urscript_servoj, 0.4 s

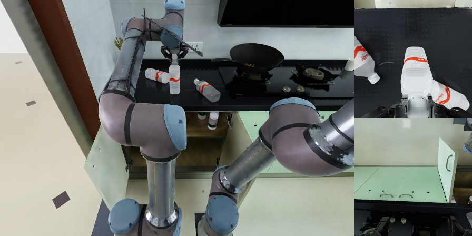R joints -20 -75 0 -11 -61 -109, 146 -548 397, 49 -11 -87, 5 99 -10, 88. L joints -96 -103 -56 -87 92 -4, 650 -9 196, 42 0 -91, 1 100 0, 31. Camera -255 -2 583, 75 -2 -66, -2 -100 1
servoj([-0.3493, -1.3026, -0.0069, -0.1871, -1.0613, -1.9044]) # right
rq_move(0) # right
servoj([-1.6676, -1.8024, -0.9737, -1.5138, 1.6103, -0.0648]) # left
rq_move(165) # left

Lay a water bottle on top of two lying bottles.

servoj([-1.6678, -1.8340, -0.8253, -1.6266, 1.6099, -0.0640]) # left
rq_move(255) # left
